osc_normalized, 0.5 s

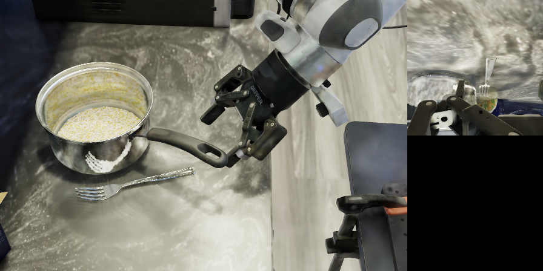R 408 -190 58, 67 26 -69, -35 93 0, 88. Camera 400 428 733, 3 -68 -73, -100 -4 0

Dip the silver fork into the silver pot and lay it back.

[0.002, -0.002, -0.003, 0.000, 0.000, 0.000, -0.99]
